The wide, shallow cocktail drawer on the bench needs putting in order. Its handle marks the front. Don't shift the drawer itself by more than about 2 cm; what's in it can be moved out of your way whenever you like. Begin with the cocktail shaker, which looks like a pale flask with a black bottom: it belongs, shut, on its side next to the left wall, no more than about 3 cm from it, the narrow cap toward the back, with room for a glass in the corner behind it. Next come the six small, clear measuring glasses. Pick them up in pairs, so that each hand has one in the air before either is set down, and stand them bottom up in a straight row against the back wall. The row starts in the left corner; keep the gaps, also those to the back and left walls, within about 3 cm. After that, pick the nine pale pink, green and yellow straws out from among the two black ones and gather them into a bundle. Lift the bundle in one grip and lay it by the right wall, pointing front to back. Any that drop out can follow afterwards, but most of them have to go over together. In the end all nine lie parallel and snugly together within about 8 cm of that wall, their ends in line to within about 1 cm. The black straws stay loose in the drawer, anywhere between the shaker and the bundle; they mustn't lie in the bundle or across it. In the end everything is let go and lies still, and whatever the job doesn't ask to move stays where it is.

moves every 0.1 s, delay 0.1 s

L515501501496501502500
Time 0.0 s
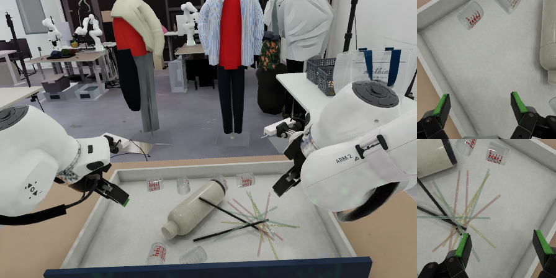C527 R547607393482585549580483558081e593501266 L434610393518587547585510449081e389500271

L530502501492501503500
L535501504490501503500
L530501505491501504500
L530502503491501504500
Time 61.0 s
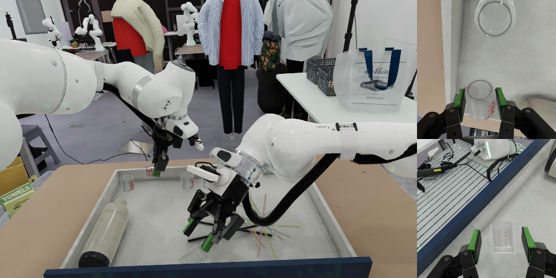C527 R486618358439558445433501574055e632568340 L452617433464593505522514403042e416529329

R498529500
R497525500
R498517501
R499513501
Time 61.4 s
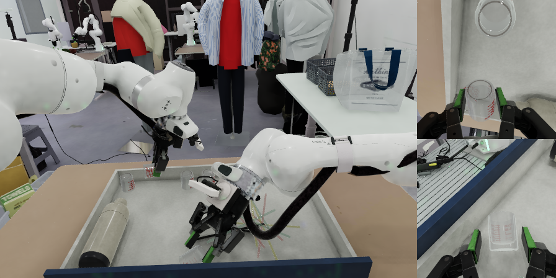C527 R486629358439558446434501575055e632570340 L452617433464593505522514403042e416529329

R499506501501500500460
R499503501501500500460
R498501500500500500460
R499501500500500500460
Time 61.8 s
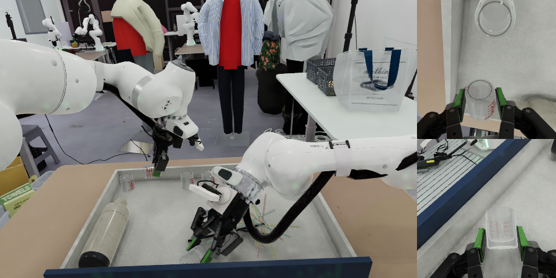C527 R486630358439558446434500575041e632570341 L452617433464593505522514403042e416529329

R499501500500500500460
R499501500500500500460
R499491500500500500460
R499480500
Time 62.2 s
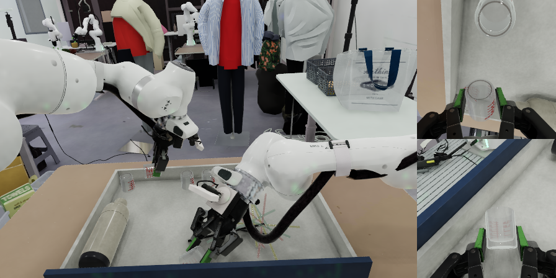C527 R485630358439558446434500575041e632569340 L452617433464593505522514403042e416529329

R500463500
R502455500
R503471500
R502491499
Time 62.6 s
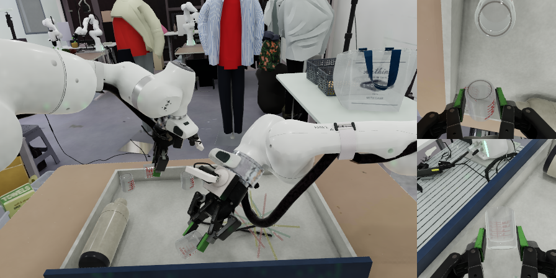C527 R485615358439559447434500575041e632565339 L452617433464593505522514403042e416529329

R500503499
hold
hold
hold
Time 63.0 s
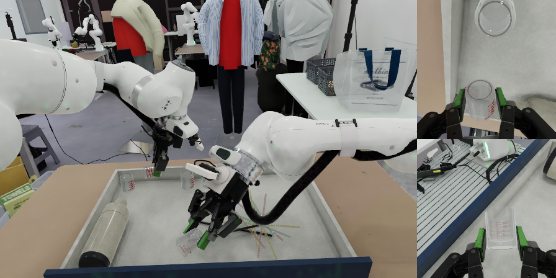C527 R485616358439558446434500575041e632564339 L452617433464593505522514403042e416529329

hold
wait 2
Re498486497
Re494472495
Re489461492
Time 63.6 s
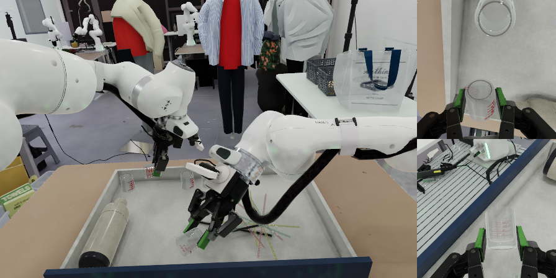C527 R486616358439558446434500575041e631561338 L452617433464593505522514403042e416529329

Re487462492
Re485465491
R501502502e484462489
Re480456486
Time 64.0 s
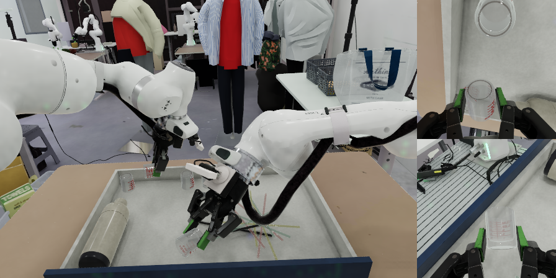C527 R486616358439558446434501575041e627549336 L452617433464593505522514403042e416529329

Re476456484
Re474459484
R500500502e474462483
R501499502e472462481
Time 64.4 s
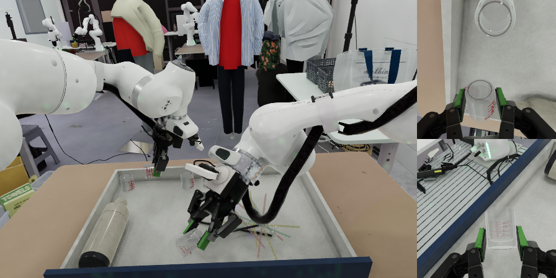C527 R486616358439558446434501575041e619536331 L452617433464593505522514403042e416529329

R500498502e468462479
R499498502e466464479
R499498502e466468479
R500498502e466470478
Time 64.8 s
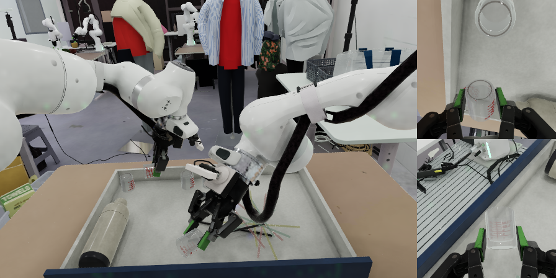C527 R486616357440558445433501575041e610526326 L452617433464593505522514403042e416529329

R500497503e464471476
R498495503e461473475
R498496502e460476475
R499495503e461479474
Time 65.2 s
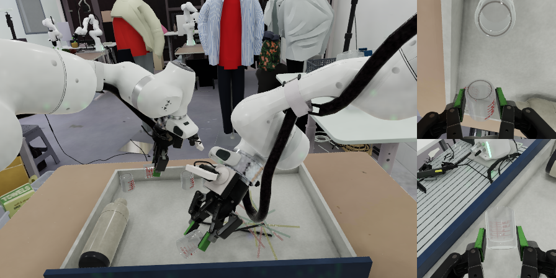C527 R486617357440559445433502575041e599519320 L452617433464593505522514403042e416529329

R499494503e461481474
R498492504e459484473
R497491503e459486472
R498490504502501503490
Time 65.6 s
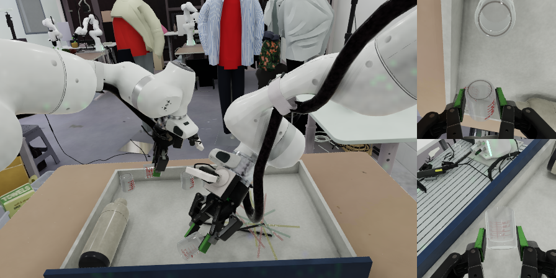C527 R486619357441559445434503575041e588514314 L452617433464593505522514403042e416529329

R498488504502501503490
R500490504
R499492501
R498495501
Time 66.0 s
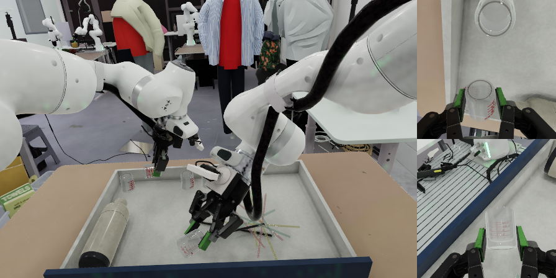C527 R485616358439558446434500575041e584513311 L452617433464593505522514403042e416529329

R501499502
R503502503
R501501501
hold
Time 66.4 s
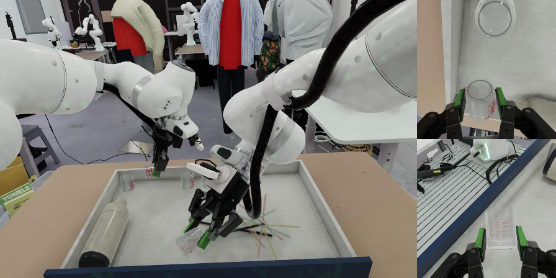C527 R486616358439558446434500575041e583512310 L452617433464593505522514403042e416529329

hold
R501500502
hold
hold
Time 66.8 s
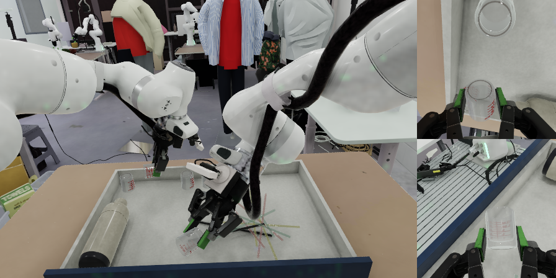C527 R485616358439558447434500575041e583512309 L452617433464593505522514403042e415529328

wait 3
R514497505502498497490 L499500500501496498490
R528495511505495494490 L499500500501493495490
R537492514507494492490 L499500500501492492490
R524495509505496495490 L500500500501494494490
R522498507505497495490 L500500499501494495490
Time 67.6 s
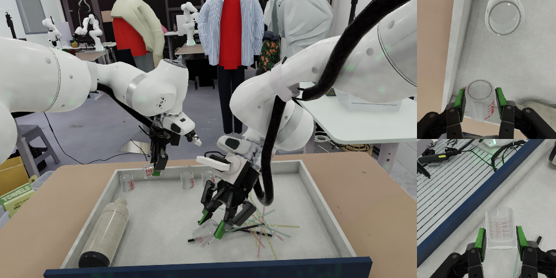C527 R497613363447567448430500571041e584510306 L451616434471596504532513406042e413528328

R528498510506496493490 L502501499502493495490
R537494514508495492490 L500500500502492493490
R524494508504496495490 L499500500501494495490
R522497508505496496490 L500500499501494495490
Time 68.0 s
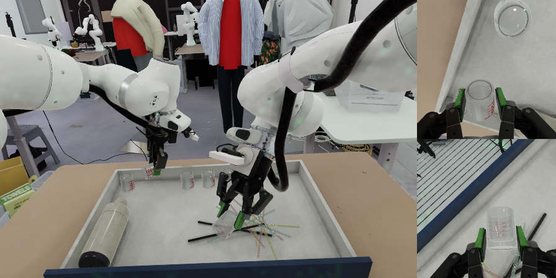C527 R508611367456575451426500567041e585508302 L451616434477597503542513410042e411526327

R528499511506495494490 L501501500502492494490
R536494515508495493490 L500501500503491493490
R524495508505496496490 L499500500502494495490
R523497508506496496490 L501500499503495495490
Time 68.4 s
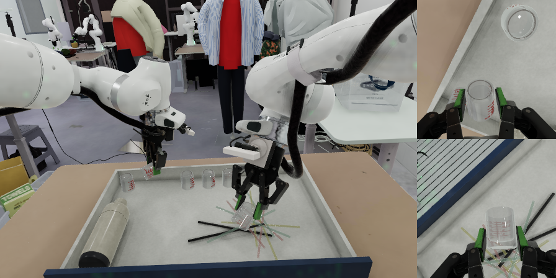C527 R519609372465582456422500563041e586507299 L451616434484599504552512415042e409523326

R529498511507495494490 L501500499503493494490
R536494515509495493490 L498500499504491493490
R524495508505496496490 L499501500502494496490
R523498508505496496490 L501501500503494496490
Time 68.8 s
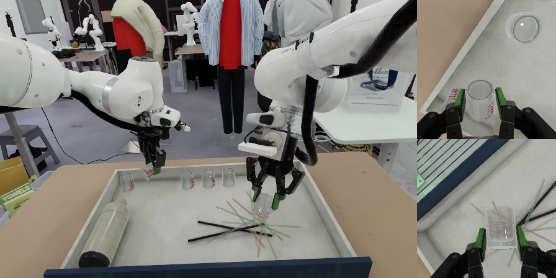C527 R530607376473589462418500558041e587505295 L450616434491599507561511421042e407521323

R529498511507495495490 L501500500503492495490
R536494515509495494490 L499499500504491494490
R523496508506496496490 L498500500503494496490
R522498508506496496490 L500500501504494496490
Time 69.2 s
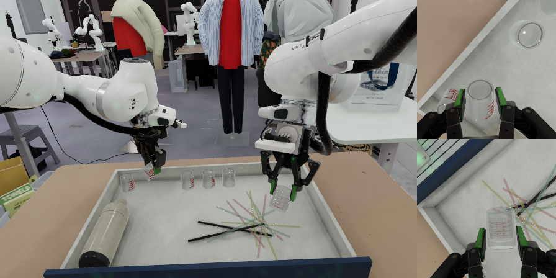C527 R541605380482593470415500552041e588504292 L450615434496599511569511429042e405518321

R528498512508495496490 L500501500504492495490
R537494514509495495490 L498499500505491494490
R524496508506496496490 L498500500503494496490
R522499509506496496490 L499500500504494496490
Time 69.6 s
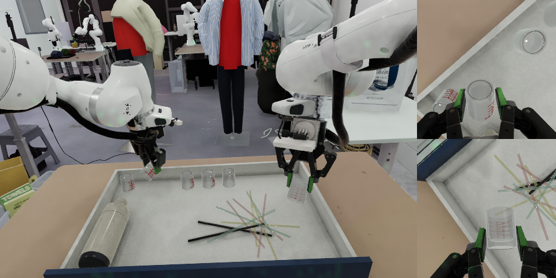C527 R553603385489597478412500547041e588503288 L450615434501599517577510437042e404516318

R527498513508495496490 L500500501505492495490
R537494515510494495490 L499499500506491495490
R522496507506496497490 L498500499503494497490
R504496511507496497490 L499499501505492496490
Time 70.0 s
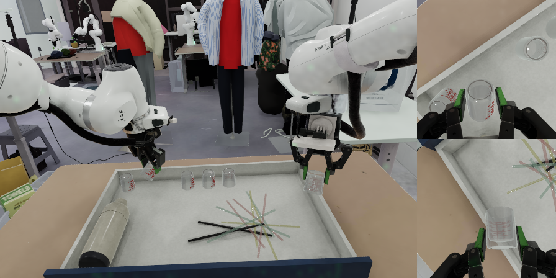C527 R564601390495599488409501542041e588503284 L450615434504597523583509446042e403514315

R496494518510494496490 L499499502508488494490
R485492520511495495490 L497500500509488495490
R474494514507496496490 L497500499507490497490
R466495514506497497490 L498498502507490497490
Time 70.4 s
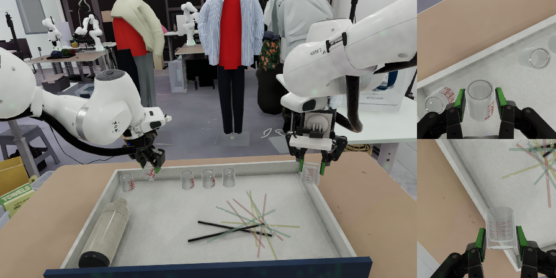C527 R557598396501600501406500535041e587502283 L449615435506594533592508460042e402512312

R479497511504498498490 L499499502505494498490
R481499511504498499490 L498500500505494498490
R475499512505497498490 L498499502506491498490
R464499516506496498490 L497499501507490498490
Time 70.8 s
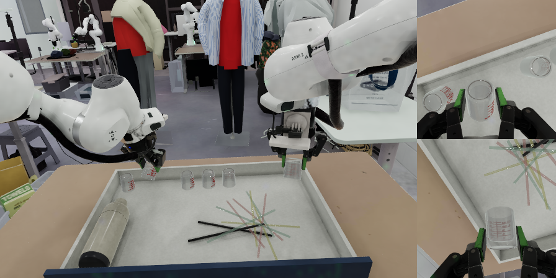C527 R547597401502600508405500532041e586503286 L449615435506591541596507471042e403511310

R477500510504498498490 L498500500505494498490
R494501506 L497498501507492498490
R502501502 L495498502510487497490
L497498501512485498490
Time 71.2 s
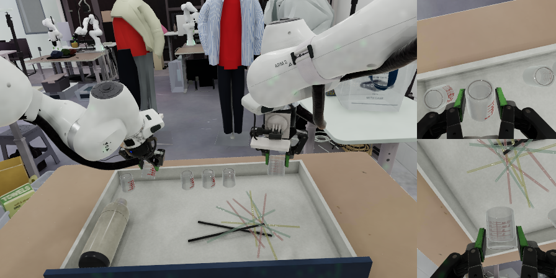C527 R541597403504599511405500530041e585504288 L448614436502586551599506485042e404510308

L497498501512485499490
L495497503512485500490
L497498503512485500490
L496498503512484500490
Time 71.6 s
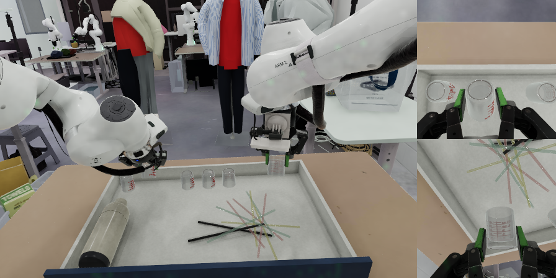C527 R541597403504599511405500530041e585504289 L447614435491577563600505508042e408510306

L496497504513484501490
L497497503513485502490
L497497503512485502490
L497497504512485503490
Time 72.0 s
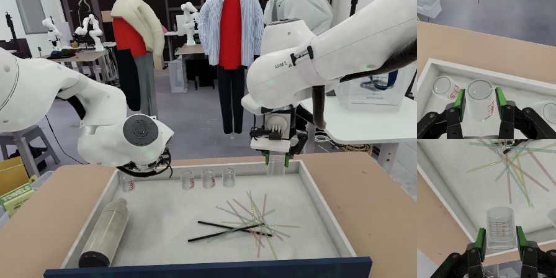C527 R541597403504599511405500530041e585504289 L446613436475565571595503530042e413511305

L496497503512485504490
L497498502512485504490
L497497502511484504490
L497496503511484505490
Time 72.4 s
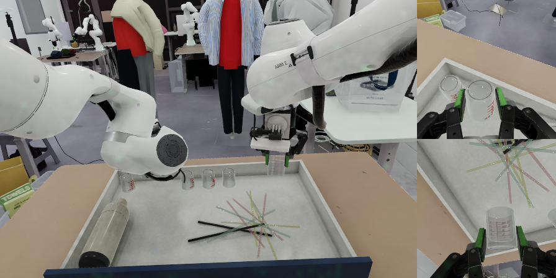C527 R541597403504599511405500530041e585504289 L444612436455551573586502551042e421515306

L498498502510484506490
L499499501510484507490
L498498501509484507490
L499506502507488505490
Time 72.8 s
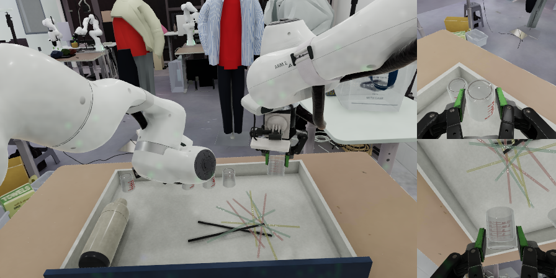C527 R541597403504599511405500530041e585504289 L442611437435535567572501569042e431523308

L499515502505491504490
L498520501502495502490
L500518501
L501514501
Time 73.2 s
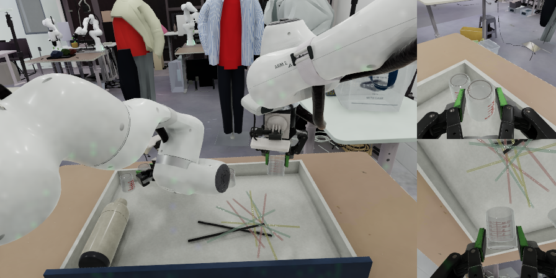C527 R541597403504599511405500530041e585504289 L442619437429530563566501575042e438530311

L499511501
L501510501
L501508501
L501507501
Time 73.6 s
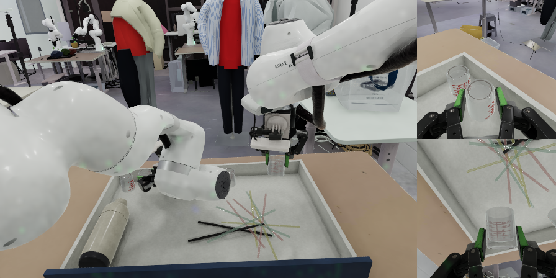C527 R541597403504599511405500530041e585504289 L442623437429530563567501575042e439532312

L500508501
L500505501
L500504501
L500504501
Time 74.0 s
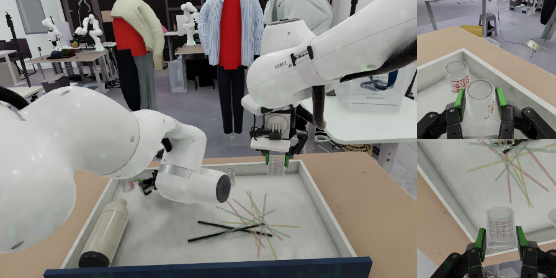C527 R541597403504599511405500530041e585504289 L442625437429530563566501575042e440533313

L501504501500500499514
L501503501500500499513
L500500501500500499513
L500500500500500500508
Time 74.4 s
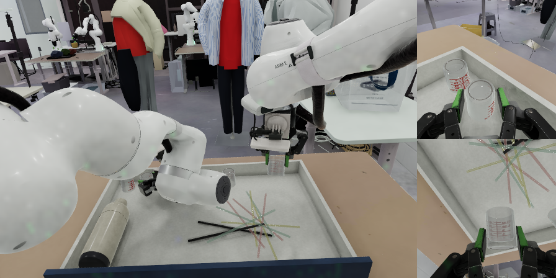C527 R541597403504599511405500530041e585504289 L442626437429531563567500575054e440534313

hold
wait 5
L499487500
L500474500
L496465494498501498500
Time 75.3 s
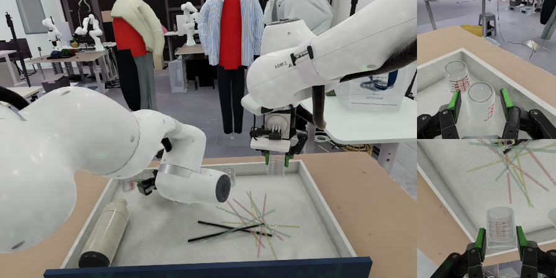C527 R541597403504599511405500530040e585504289 L442621437429530563567500575055e438531312

L491467488496502496500
L491482490497502497500
L488491486495504495500
L484498479493505492500
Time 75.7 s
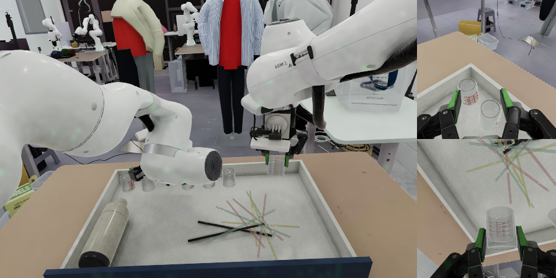C527 R541597403504599511405500530040e585504289 L439612433432537563569501573055e428520306

L481494476492505491500
R487500506502499499490 L481489479492505492500
R473501511505497498490 L485495480492505493500
R463502515506497498490 L485496477492505492500
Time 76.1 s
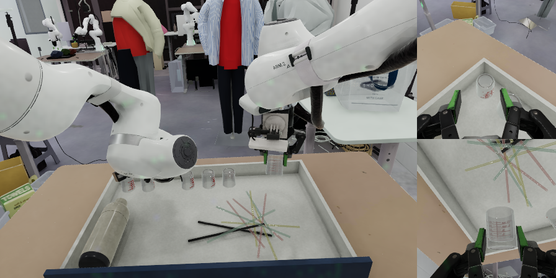C527 R536597405505599514404501528040e585504291 L432610424442552562574501568055e415510300

R477502510504498499490 L487494485495504494500
R480500511504498499490 L487495485494504495500
R474501512506497499490 L488497482493504495500
R463503513507497499490 L484493477491504493500
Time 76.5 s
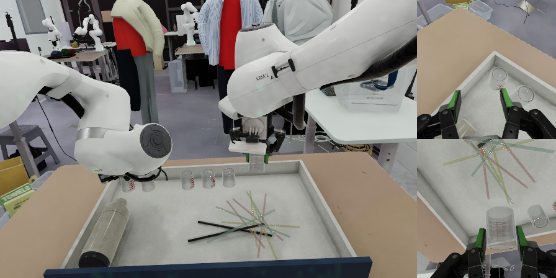C527 R525597410506597522403501524040e583506296 L427608416450562560577500564055e403505294

R476504510504498499490 L486493484494503494500
R480502511504498499490 L488496484494504495500
R474501512505497498490 L489497481492505495500
R463504513507497498490 L483492477490505493500
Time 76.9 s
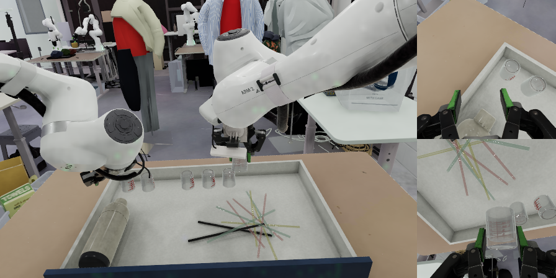C527 R514598414507596529402501520040e581509302 L421606409459572556581501559055e392502287

R476504510504498499490 L486493485494503495500
R480503512504498500490 L489496485494503496500
R475502513506497499490 L490497482492504495500
R463505513507497499490 L483491476490505493500
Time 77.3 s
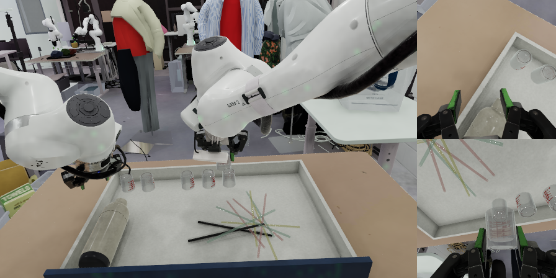C527 R503599419506593536401500517040e577513309 L416603402467580549583501555055e380501279

R475506509504498499490 L485492483494504495500
R480503512504498499490 L489496484494503496500
R475503513506497499490 L489496482492504496500
R463507513507497499490 L483491477489505494500
